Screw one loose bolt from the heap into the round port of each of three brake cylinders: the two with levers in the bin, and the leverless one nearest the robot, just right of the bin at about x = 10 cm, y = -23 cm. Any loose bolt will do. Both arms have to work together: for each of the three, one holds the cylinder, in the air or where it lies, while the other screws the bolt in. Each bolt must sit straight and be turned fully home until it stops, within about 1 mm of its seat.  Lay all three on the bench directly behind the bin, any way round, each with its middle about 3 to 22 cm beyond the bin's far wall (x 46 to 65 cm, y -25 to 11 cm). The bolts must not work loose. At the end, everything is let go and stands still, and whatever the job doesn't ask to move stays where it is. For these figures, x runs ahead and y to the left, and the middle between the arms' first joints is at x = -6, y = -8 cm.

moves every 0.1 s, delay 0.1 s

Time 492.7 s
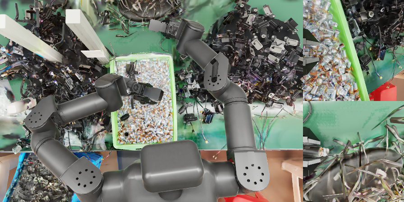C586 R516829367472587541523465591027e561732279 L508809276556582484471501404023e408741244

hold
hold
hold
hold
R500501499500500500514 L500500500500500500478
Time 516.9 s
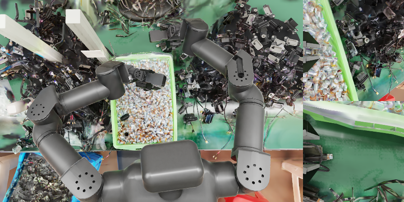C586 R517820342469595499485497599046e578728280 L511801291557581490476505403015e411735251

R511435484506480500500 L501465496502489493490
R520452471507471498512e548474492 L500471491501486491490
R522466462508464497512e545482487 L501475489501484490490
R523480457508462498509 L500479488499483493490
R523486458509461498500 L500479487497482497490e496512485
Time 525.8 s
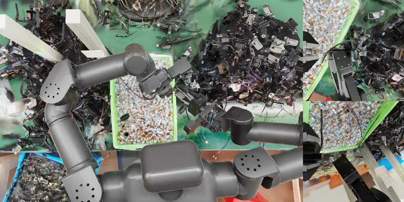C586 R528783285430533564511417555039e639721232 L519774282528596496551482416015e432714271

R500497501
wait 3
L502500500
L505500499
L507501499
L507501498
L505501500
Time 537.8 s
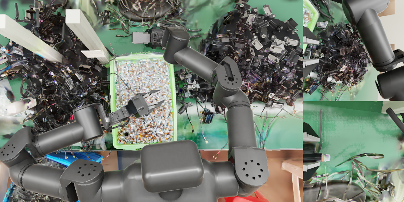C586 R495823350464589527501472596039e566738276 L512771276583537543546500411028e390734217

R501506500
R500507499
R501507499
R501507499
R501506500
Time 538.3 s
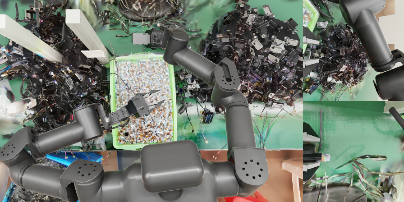C586 R495826350463589527501472596039e565739276 L512771276583537543546500411028e390734217

R501507500
R501506499
R501505499
R501503499
R502503498
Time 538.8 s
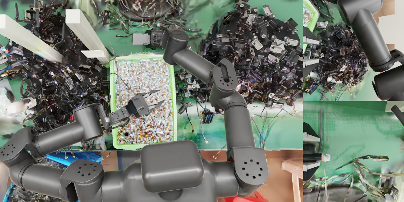C586 R495827351463589527501471596039e563739275 L512771276583537543546500411028e390734217

R500500500
hold
hold
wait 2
R501500500500500500514
R501500500500500500510
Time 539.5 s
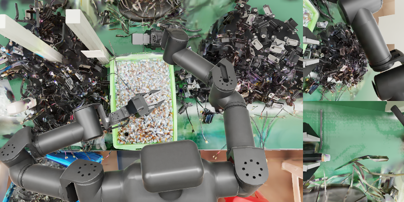C586 R495827351464589527501471596039e563739275 L512771276583537543546500411028e390734217

R500500500500500500507
hold
hold
hold
hold
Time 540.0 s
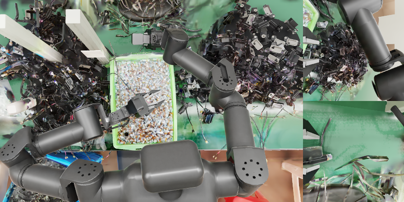C586 R495827351464589527501471596048e564739276 L512771276583537543546500411028e390734217

R502484500
R504467500
R509446501
R514435499
R531441495
R543451490
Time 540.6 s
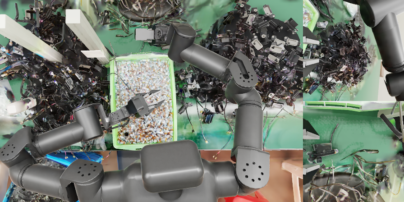C586 R501807349464590526501472596048e579731278 L512771276583537543546500411028e390734217

R557464486
R558470484e562490479
R551478486e550494478
R539484487
R520491492
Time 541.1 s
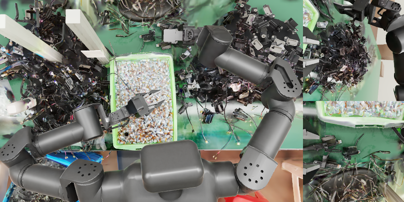C586 R528791342464589527501472596048e606724272 L512771276583537543546500411028e390734217

R506496498
R497498499
R498499500
R498499500
hold
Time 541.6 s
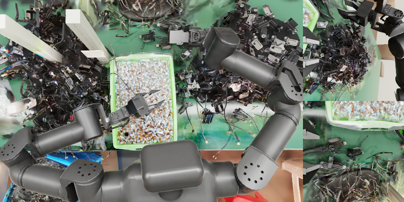C586 R532790341464589527501471596048e610723270 L512771276583537543546500411028e390734217

hold
hold
hold
hold
hold
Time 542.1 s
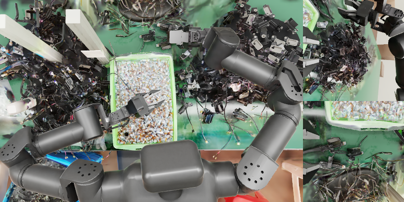C586 R531790341464589527501471596048e610723270 L512771276583537543546500411028e390734217

hold
hold
hold
hold
hold
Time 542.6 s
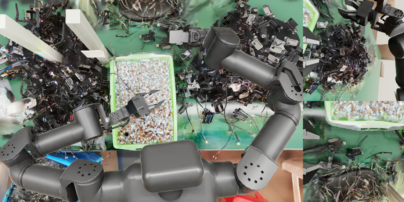C586 R531790341464589527501471596048e610723270 L512771276583537543546500411028e390734217

done
